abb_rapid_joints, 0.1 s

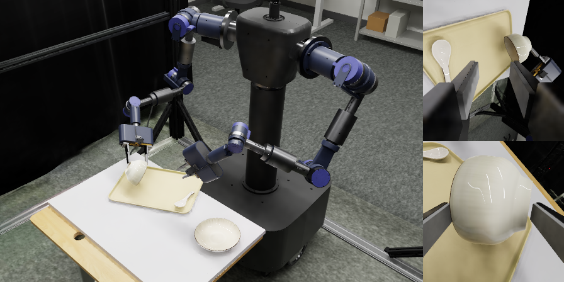R joints 88 -78 -68 -91 68 62 -93, 496 -294 114, 57 67 -48, 82 -43 38, 77. L joints 54 87 -56 -89 -44 71 -68, 498 -6 204, 16 -73 -67, 13 -65 75, 31. Camera 1499 1040 1343, -62 -55 -56, -67 75 0
T_ROB_R: MoveAbsJ [88.2,-78.4,-67.9,-91.3,67.9,62.4,-93.2], vmax, fine, tool0;
T_ROB_R: g_MoveTo 77.1;
T_ROB_L: MoveAbsJ [53.6,86.6,-56.2,-89.1,-43.9,70.7,-67.7], vmax, fine, tool0;
T_ROB_L: g_MoveTo 30.7;

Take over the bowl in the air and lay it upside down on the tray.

T_ROB_R: MoveAbsJ [85.4,-74.9,-70.6,-93.3,68.0,58.0,-105.8], vmax, fine, tool0;
T_ROB_R: g_MoveTo 37.0;
T_ROB_L: MoveAbsJ [53.6,86.8,-55.9,-88.9,-43.8,70.8,-67.7], vmax, fine, tool0;
T_ROB_L: g_MoveTo 29.5;
